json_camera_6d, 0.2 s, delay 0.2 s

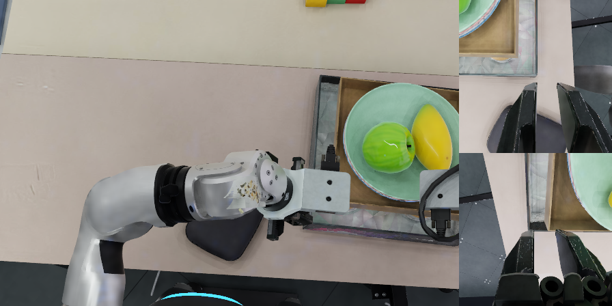R 331 83 756, 0 32 95, 12 -94 32, 18. L 108 82 743, 51 33 79, -11 94 -32, 17. Camera 911, 0 -30 -95
{"right": {"position": [0.331, 0.083, 0.756], "rotation": [-0.993, -0.112, 0.035, 0.117, -0.941, 0.316], "gripper": 0.018}, "left": {"position": [0.108, 0.082, 0.743], "rotation": [0.852, -0.072, -0.519, -0.114, 0.941, -0.318], "gripper": 0.017}}

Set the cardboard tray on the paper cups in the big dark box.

{"right": {"position": [0.332, 0.085, 0.756], "rotation": [-0.993, -0.102, 0.053, 0.113, -0.942, 0.317], "gripper": 0.018}, "left": {"position": [0.107, 0.083, 0.740], "rotation": [0.848, -0.071, -0.526, -0.122, 0.939, -0.323], "gripper": 0.018}}
